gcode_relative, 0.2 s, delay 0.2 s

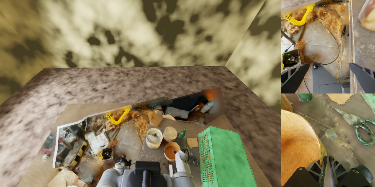R 307 -390 95, 30 -25 -92, -64 -77 0, 6. L 246 202 166, 54 -9 -83, -16 -99 0, 82. Camera -43 20 1444, 70 3 -71, 3 -100 -1

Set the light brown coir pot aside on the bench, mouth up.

T1 G91 G1 X1.0 Y0.3 Z-8.4 A0.0 B-0.5 C0.0 S0.2
